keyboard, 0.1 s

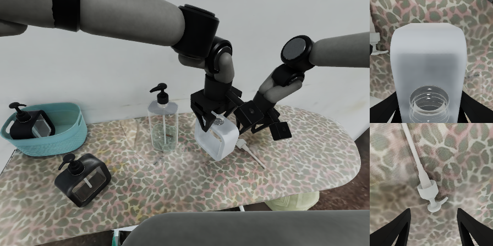R 191 426 378, -19 98 -5, -93 -19 -31, 54. L 69 335 323, 0 100 -4, -80 -3 -61, 50. Base. Camera 509, 0 72 70, 100 0 0

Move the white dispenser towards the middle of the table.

R> q3 l2 L> a2 r2 s3 q3 x11
